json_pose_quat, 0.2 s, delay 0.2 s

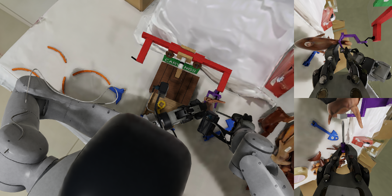R 417 -178 185, 48 16 -86, 86 13 50, 11. L 397 -60 181, 80 -59 -1, 0 -1 100, 13. Camera 122 -30 1221, 19 12 -97, 54 -84 0
{"right": {"position": [0.417, -0.178, 0.185], "rotation": [0.136, 0.622, 0.739, 0.222], "gripper": 0.011}, "left": {"position": [0.397, -0.060, 0.181], "rotation": [0.628, 0.635, 0.317, 0.320], "gripper": 0.013}}

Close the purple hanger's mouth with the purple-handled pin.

{"right": {"position": [0.415, -0.164, 0.185], "rotation": [0.136, 0.621, 0.740, 0.221], "gripper": 0.000}, "left": {"rotation": [0.627, 0.635, 0.317, 0.321], "gripper": 0.000}}
